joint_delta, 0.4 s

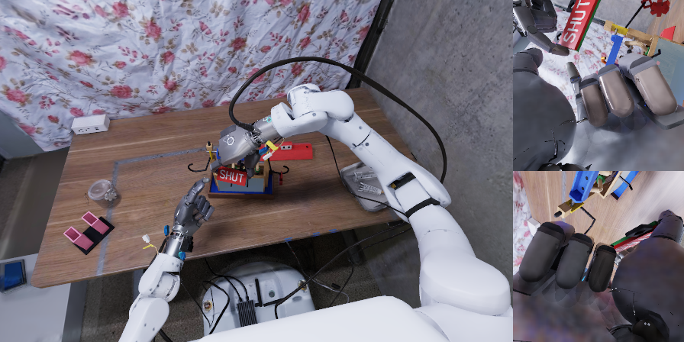R joints -8 -38 -38 -110 -25 45 62, 462 23 278, 22 1 -97, -38 -92 -10, 80, tips -55 -111 238, -60 -209 243, -20 -140 138, -1 -142 133, 16 -150 128. L joints 85 35 12 -119 -63 -10 -8, 438 111 263, 17 -77 61, 74 -31 -60, 31, tips -86 141 213, -85 185 218, -43 153 124, -25 150 119, -9 162 112. Camera 41 38 878, 56 -10 -83, -18 -98 0

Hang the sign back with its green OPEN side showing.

R540487465505531460484480i500500500m500500500r500500500 L489487519504516497510502t500501500i500500500
